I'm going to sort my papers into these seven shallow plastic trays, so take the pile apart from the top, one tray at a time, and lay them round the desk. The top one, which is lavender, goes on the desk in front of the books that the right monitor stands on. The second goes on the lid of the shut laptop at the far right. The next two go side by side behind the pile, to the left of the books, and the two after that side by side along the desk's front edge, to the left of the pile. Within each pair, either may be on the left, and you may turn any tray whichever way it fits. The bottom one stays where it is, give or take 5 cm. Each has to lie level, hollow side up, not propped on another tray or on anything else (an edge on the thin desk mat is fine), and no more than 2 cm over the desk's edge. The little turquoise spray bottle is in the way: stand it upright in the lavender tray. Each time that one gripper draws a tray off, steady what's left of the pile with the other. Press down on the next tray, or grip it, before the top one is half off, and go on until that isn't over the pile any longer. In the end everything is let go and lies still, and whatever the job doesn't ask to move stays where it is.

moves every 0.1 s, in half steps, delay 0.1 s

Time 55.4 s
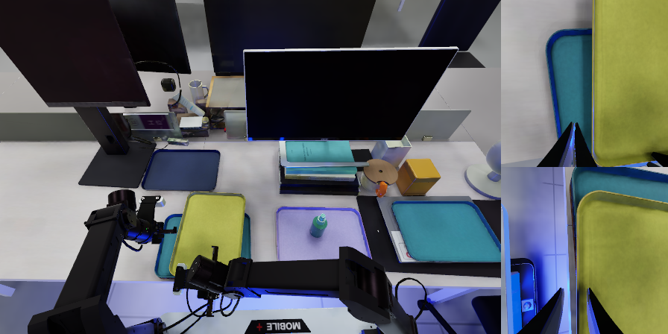C551 R460696304450583526507475596010 L428684332517594528598484492000

R500500500500500500491
R500500498
hold
hold
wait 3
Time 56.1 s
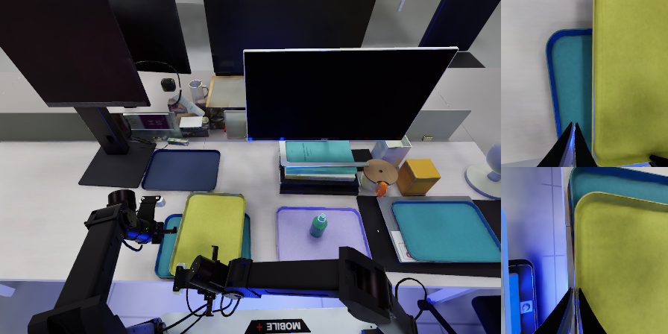C551 R460696304450582526508474596004 L428684332517594528598484492000

hold
R500502498500500500516
R500502498500500500516
R500502500500500500511
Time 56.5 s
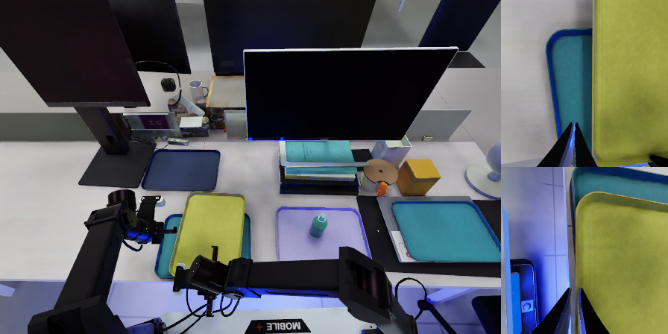C551 R460696304450583525507475597017 L428684332517594528598484492000

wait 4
R500496502
R500494502
R500494502
R500494502
